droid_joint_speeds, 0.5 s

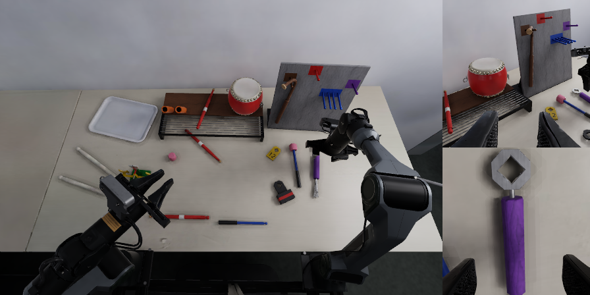R joints -6 110 -75 0 59 4, 361 -348 76, 1 0 -100, -18 -98 0, 60. L joints -40 28 -24 -4 9 5, 183 151 323, 77 -63 -14, -64 -77 -3, 25. Camera 0 0 850, 45 3 -89, 2 -100 -2

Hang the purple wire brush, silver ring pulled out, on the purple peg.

[0.00, 0.42, -0.44, 0.00, 0.03, 0.00, 0.37, 0.00, 0.00, 0.00, -0.01, 0.00, 0.01, 0.73]
